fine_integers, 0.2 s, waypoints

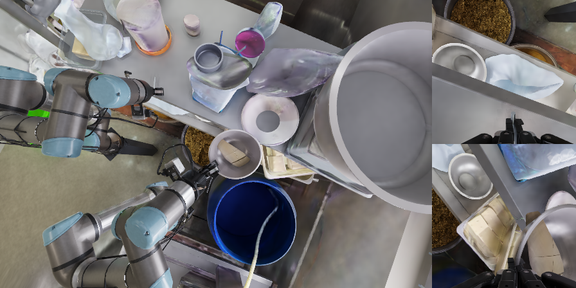R 397 -277 574, 60 -4 -80, 76 -28 59, 4. L 434 100 498, 27 26 -93, -68 73 0, 5. Camera 413 -270 1187, 6 6 -100, 70 -72 0
39748,-27652,57439,21216,15651,6756,391,43393,9994,49767,-10212,25830,2021,510

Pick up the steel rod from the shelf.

34996,-25403,45996,19396,17456,3198,13,43394,9994,49770,-10208,25835,2014,0
